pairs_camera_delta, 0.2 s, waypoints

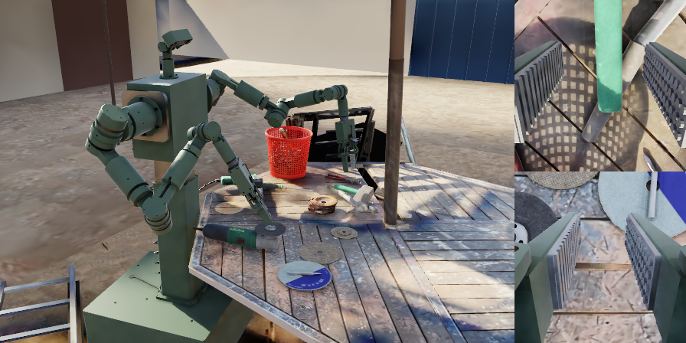R 32 151 1581, 50 81 31, 2 35 -94, 30. L 413 -16 2142, 15 97 20, -69 25 -68, 52. Camera 861, 0 -94 -34

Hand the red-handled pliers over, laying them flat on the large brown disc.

R: position x=+0 y=+0 z=+0 rotation rx=+0.0 ry=+0.0 rz=-0.1 grip=+1 | L: position x=+2 y=-24 z=+58 rotation rx=+3.0 ry=-2.8 rz=+1.9 grip=+2
